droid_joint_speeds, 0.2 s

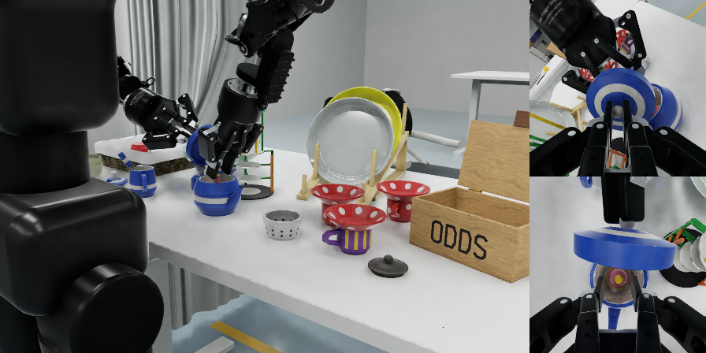R joints 63 -11 -5 75 45 -30 -23, 303 -3 80, 0 42 -91, 100 0 0, 35. L joints -54 30 20 -60 2 -56 -26, 307 64 131, 5 -96 -29, -73 16 -66, 13. Camera -315 -654 304, 73 64 -26, 66 -75 0

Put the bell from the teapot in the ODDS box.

[-0.06, 0.13, -0.03, -0.19, -0.04, 0.08, 0.00, 1.00, 0.00, 0.00, 0.00, 0.00, 0.00, 0.00, 0.00, 0.93]
